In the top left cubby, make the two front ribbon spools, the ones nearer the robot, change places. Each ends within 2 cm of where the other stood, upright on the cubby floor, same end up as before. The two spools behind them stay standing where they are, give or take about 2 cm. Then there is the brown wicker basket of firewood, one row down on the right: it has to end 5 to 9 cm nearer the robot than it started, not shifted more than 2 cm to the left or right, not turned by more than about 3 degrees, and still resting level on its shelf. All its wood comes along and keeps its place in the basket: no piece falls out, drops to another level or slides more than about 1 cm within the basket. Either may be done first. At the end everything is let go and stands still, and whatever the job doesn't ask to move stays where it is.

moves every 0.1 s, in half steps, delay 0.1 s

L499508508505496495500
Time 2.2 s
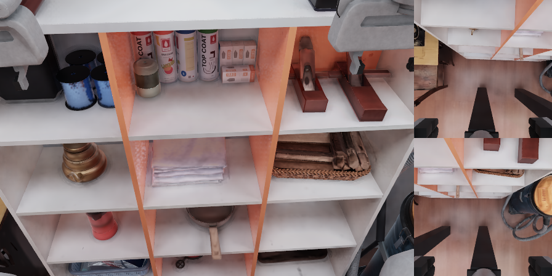C543 R570576372500600501600500509079e581521251 L416578359501600500599499512079e427521239

L498514516508490489500
L499528531515482479493
L498542539520474471493
L497554545523470464493
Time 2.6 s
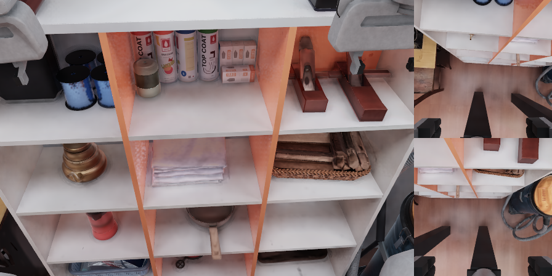C543 R570576372500600501600500509078e581521251 L416578362505600506598494516070e427521239

L497560547523468462500
L497562549523468462495
L498562551523468462495
L500560551523468462495
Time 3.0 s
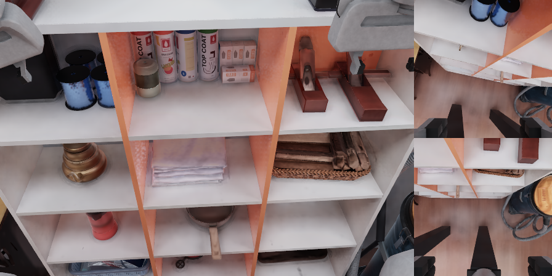C543 R570576372500600501600500509078e581521251 L415584369521595522592473528061e425521240

L502560552523470462500
L502560552523472464495
L502560552523474464495
L500562553523474464496
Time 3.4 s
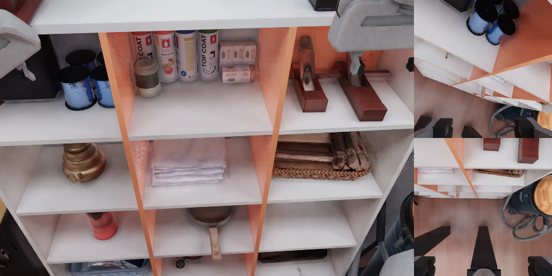C543 R570576372500600501600500509078e581521251 L415591376533586540579452538053e421519243

L500562553523474466500
L498562553523474468494
L498564551521474468495
L498564551521474468500
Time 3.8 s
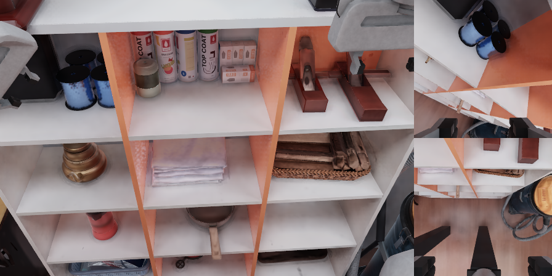C543 R570576372500600501600500509078e581521251 L415596384541571557562432540044e412517250

L498564551520474471500
L497560563520472471493e443490616
L495556576520472473493e485482630
L494554592519472477493
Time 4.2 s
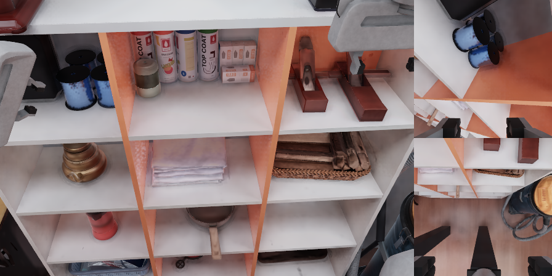C543 R570576372500600501600500509078e581521251 L415604390544554571541417538035e400517261

L494556606519474481500
L492556604514478486500
L494562606511482492500
L498564608507484493500
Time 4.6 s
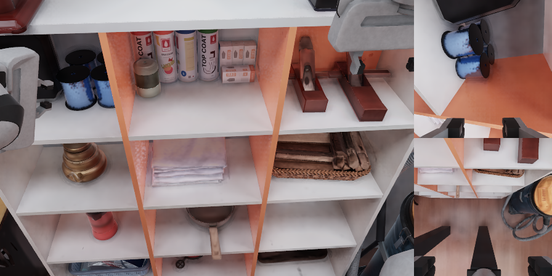C543 R570576372500600501600500509078e581521251 L416609401542538582523408532033e404514277

L502564609507484495500
L500552583504488499500
L502550579502490502500
L503544572502490500500
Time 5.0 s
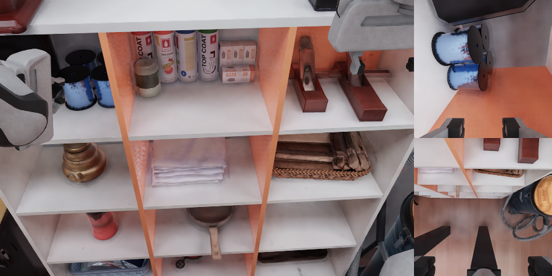C543 R570576372500600501600500509078e581521251 L417615414539532587515405528033e418514295

L502536568503490495500
L503536562501492496500
L504534556500494498500
L504530542
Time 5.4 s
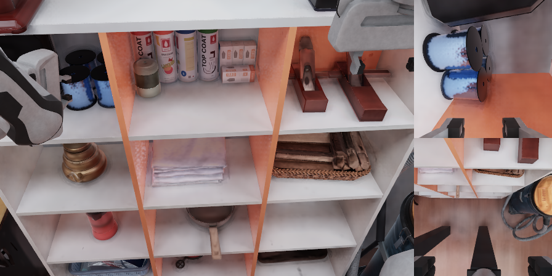C543 R570576372500600501600500509078e581521251 L417618422536528589512404525033e427516305

L505528536500496498500
L503524532
L503524530499494496500
L501524530500494498500
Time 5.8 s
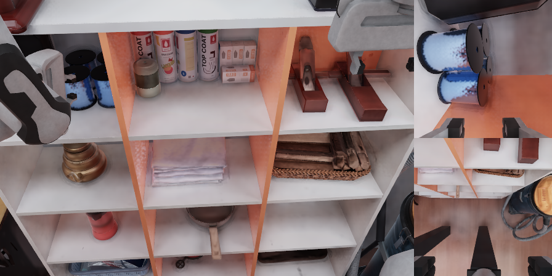C543 R570576372500600501600500509078e581521251 L418620425536527589511404525033e431518310

L501524532500494498500
L501526532
L500524526
L497522521
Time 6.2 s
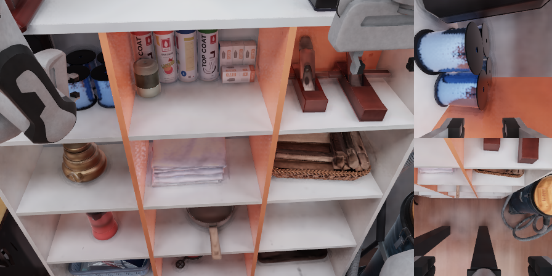C543 R570576372500600501600500509078e581521251 L419621428535526590510403524033e433520312

L496520517
L496516515
L496516513
L496516513
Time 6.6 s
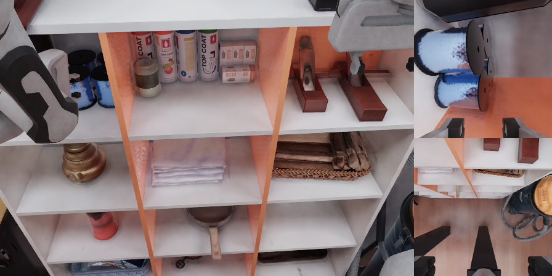C543 R570576372500600501600500509078e581521251 L419622429535526590510404524033e434520314

L496516511
L497512509
L499506506
hold
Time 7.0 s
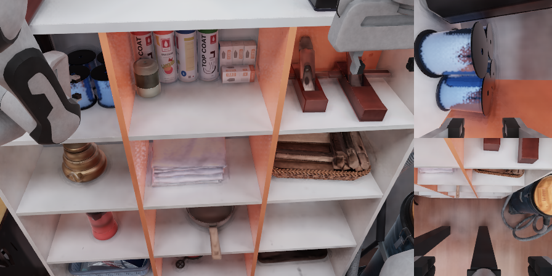C543 R570576372500600501600500509078e581521251 L418624430533527590510404525033e436522316

hold
L500494498
L499496496
L499496496
L499496496
L499496496
L501496496
L501496496
L501496496
L501496496
L501496496
L501496496
L501496496
L501496496
L501496496
L501496496
L501498496
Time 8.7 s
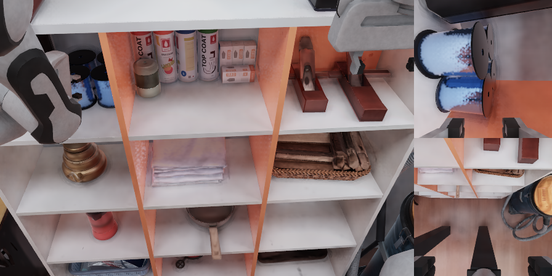C543 R570576372500600501600500509078e581521251 L418624431533527590510404525033e437522317

L499500494
L499502494
L499502496
hold
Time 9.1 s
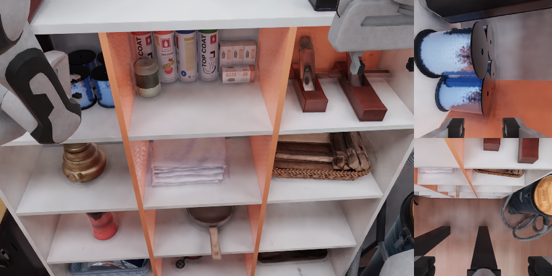C543 R570576372500600501600500509078e581521251 L418624431533527590509404525033e436522316

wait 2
L507504517
L513510534
L523514557
L530522576
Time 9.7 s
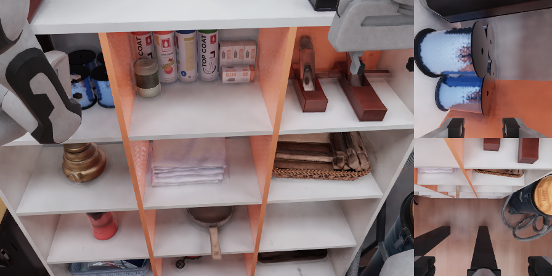C543 R570576372500600501600500509078e581521251 L419623431534526591508403525033e437522316

L530532589
L524544591
L513548575494500501500
L508548566494500501500
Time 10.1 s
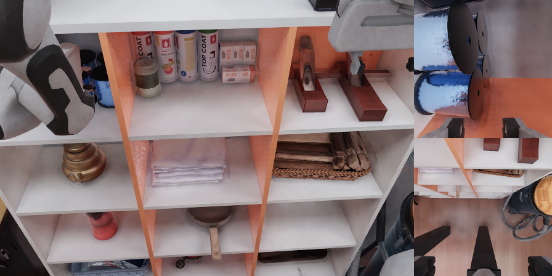C543 R570576372500600501600500509078e581521251 L424622439534524591509403522033e440525320

L505544558494498501500
L506538556
L508536555
L507534547
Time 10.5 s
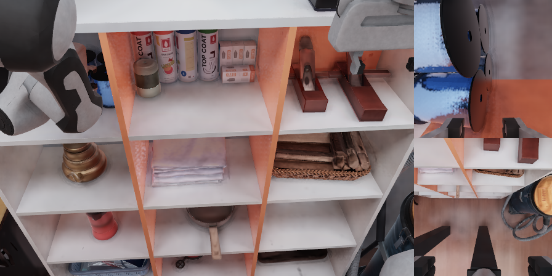C543 R570576372500600501600500509078e581521251 L425625444534524591509403523033e443528324

L504532540494500499489e512534539
L501532532494500499489e509530535
L498530529
L498528527496500499505
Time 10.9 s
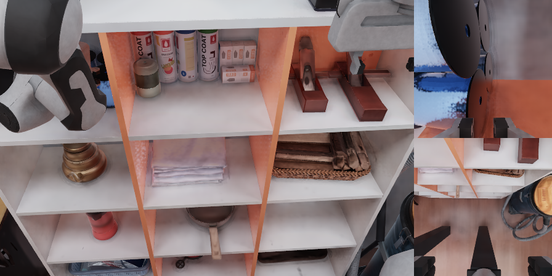C543 R570576372500600501600500509078e581521251 L426625446534525591509403523018e443530326

L500528524
L499528522
L500528516
L500522510496500503491
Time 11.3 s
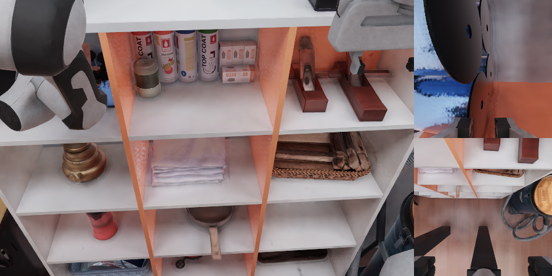C543 R570576372500600501600500509078e581521251 L426626448534525591508403524020e444531327

L501514504496500503491
L500504500498500500495
L500494498500500500507
L499488496
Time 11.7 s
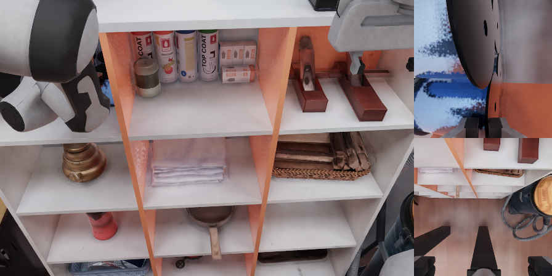C543 R570576372500600501600500509078e581521251 L426630450534527590509404526009e445534330

L497490494
L497490494
L499490494502500500491
L499490494502500500491
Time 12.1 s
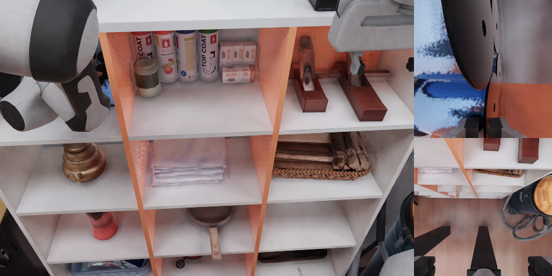C543 R570576372500600501600500509078e581521251 L426630450534527590509404525006e445534330

L499492494
L501494494
L501494494
L501486492510500497497
L498476490517500493497
L498468488527500490497
L498464488531500489497
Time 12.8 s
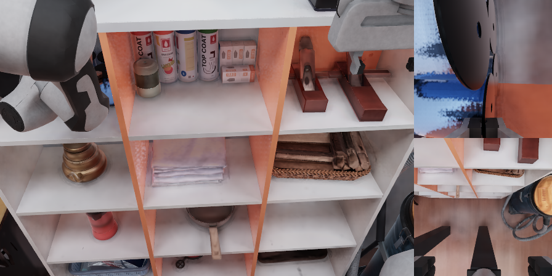C543 R570576372500600501600500509078e581521251 L426628450534523591507403522003e445533330

L498472488523500494497
L498482488516498498498
L499486492510498498498
L499488494508498499498e485490494
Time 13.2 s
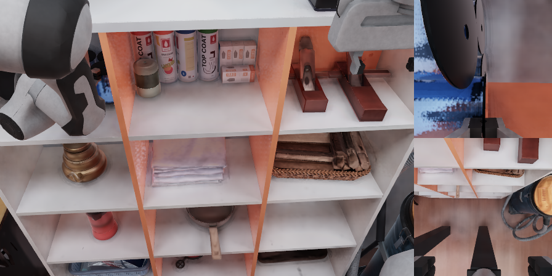C543 R570576372500600501600500509078e581521251 L426626449535514592504401514003e444533329

L501490494508498499498
L501490494508498499498
L501492494
L501496496
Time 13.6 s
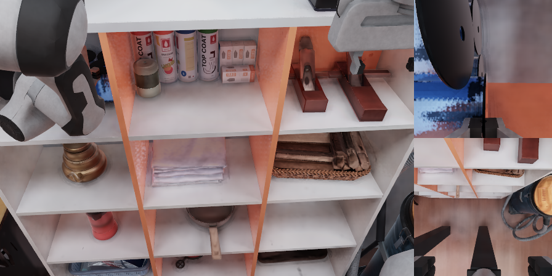C543 R570576372500600501600500509078e581521251 L425625449535512593504401511003e443532329

hold
hold
hold
hold
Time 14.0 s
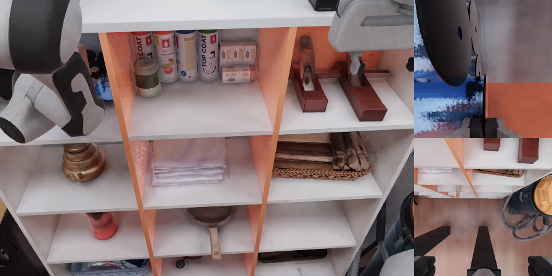C543 R570576372500600501600500509078e581521251 L425624448534511593503401510003e442531328

hold
L499502480
L500502458
L500500433
L499496415
L502492407
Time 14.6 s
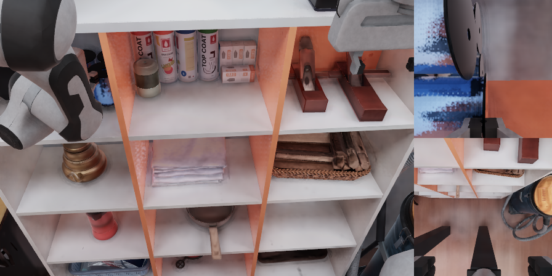C543 R570576372500600501600500509078e581521251 L425625443534511593504401510003e440530326

L503490402
L505490402e454452434
L505490402e451454433
L504490404
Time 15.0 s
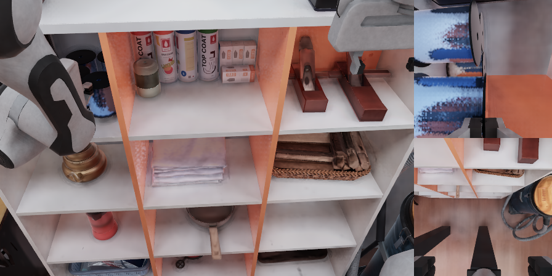C543 R570576372500600501600500509078e581521251 L425625431532510594504401510003e436524319

L504488404498506500498
L502494419494506501498
L502498433490506502498
L500504458486506504498
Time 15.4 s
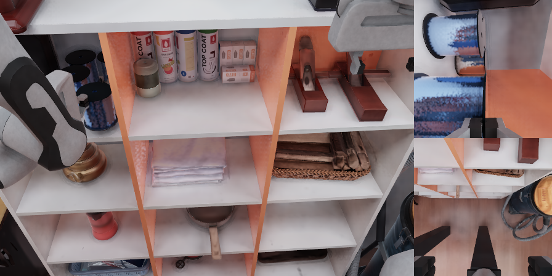C543 R570576372500600501600500509078e581521251 L426625418532511594504401511003e430519312

L497510478481506507498
L495512493479506507498
L496514499479504507498
L499508504484504504498
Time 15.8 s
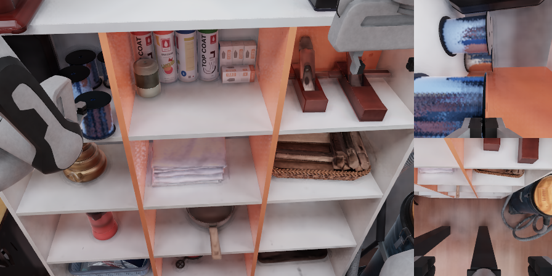C543 R570576372500600501600500509078e581521251 L425627413532519593506402518003e428517308

L499506506488506504498
L501506506490506503530
L499508506490506502530
L499506506490506502525
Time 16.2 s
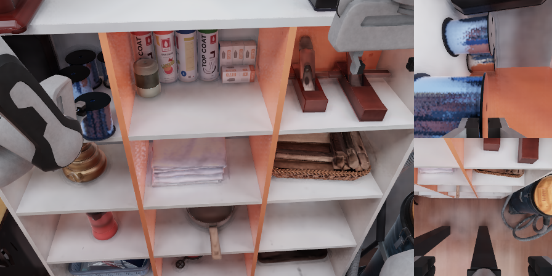C543 R570576372500600501600500509078e581521251 L425627413532521592507402520018e427517307

L499506508492506501500
L499504508492504501500
L497502509
L499504504
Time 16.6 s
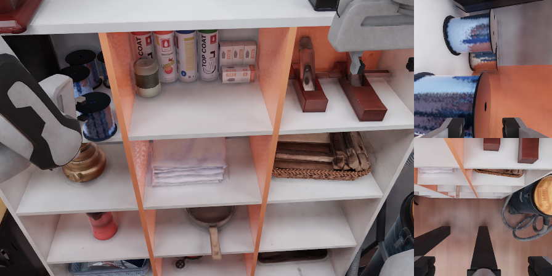C543 R570576372500600501600500509078e581521251 L425627414534524591509403522033e427517307

L488500488498508500500
L475494471498518500500
L452492491498520500500
L434486516502516498500
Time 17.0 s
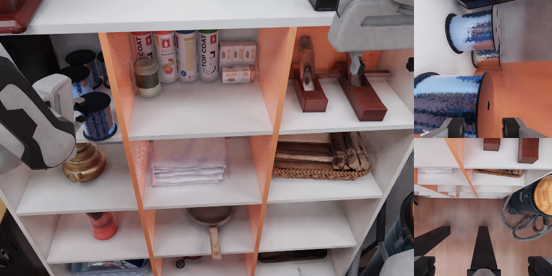C543 R570576372500600501600500509078e581521251 L424628412539528588511404525033e427517307

L432484535504512497500
L435494554502510498500
L440508570500508500500
L441522580500506500500
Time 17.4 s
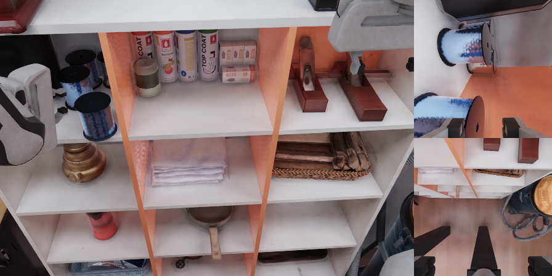C543 R570576372500600501600500509078e581521251 L415623415544526586512403523033e424517307

L458530567498506500500
L459536565498506500500
L461534561498506500500
L458528557498506500500
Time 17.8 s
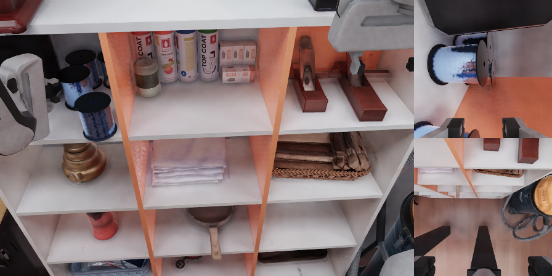C543 R570576372500600501600500509078e581521251 L407623425546526585512403523033e427521316

L461526552
L466524546
L479524532e494530543
L484524525e492526538
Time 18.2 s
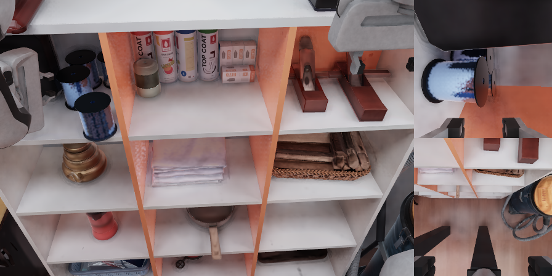C543 R570576372500600501600500509078e581521251 L401623432546527584513404524033e429525323

L485524522
L485522521
L487522522501504496500
L487524522501506496500
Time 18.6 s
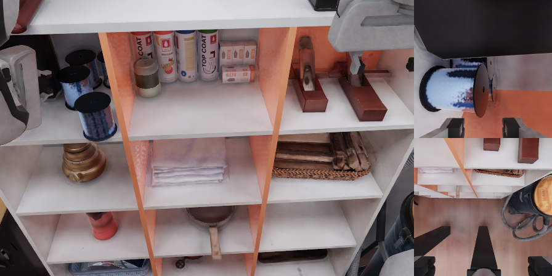C543 R570576372500600501600500509078e581521251 L399623435546527584514404524033e428527325

L487526522499506496500
L489526520
L492526515
L498524510
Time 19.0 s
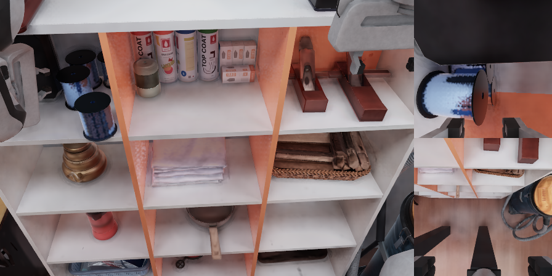C543 R570576372500600501600500509078e581521251 L397623437547527584514404524033e428528327

L499524506
L501522504
L499520504
L497514505
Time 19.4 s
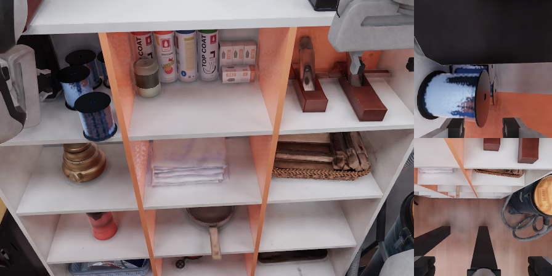C543 R570576372500600501600500509078e581521251 L397625438548527583513404524033e428529329

L499506504
hold
L502496502
L502494500
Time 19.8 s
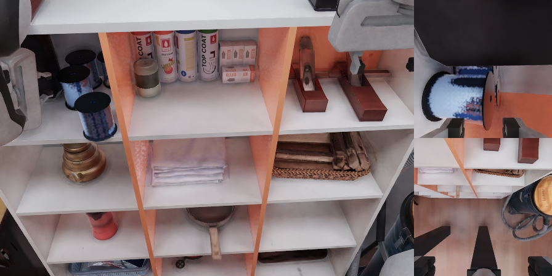C543 R570576372500600501600500509078e581521251 L397627438549527583513404524033e427531330

L500496498
L500496498
L500496498
L500496498
L500496498
L500496498
L500496498
L500496498
L500496498
L500496498
L500496498
L500496498
L500496498
L500496498
L500496498
L502498498
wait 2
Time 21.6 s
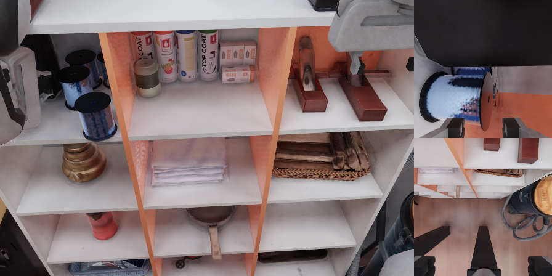C543 R570576372500600501600500509078e581521251 L397626439549527583513404523033e428531330

L501502496
L501502496
L510506513
L518510528
L524512537
L525516545
L519518548
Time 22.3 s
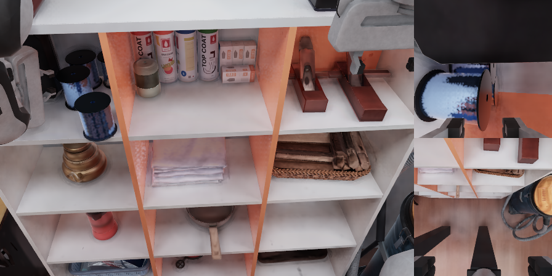C543 R570576372500600501600500509078e581521251 L399626440549526583512403523033e428531330

L515522548
L507524543
L501526536499500504489
L499528531499500504489
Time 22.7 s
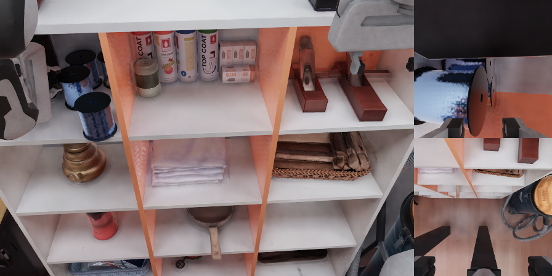C543 R570576372500600501600500509078e581521251 L402625443549525583512403523033e429531331

L498526527
L498524525
L498524525
L497524523
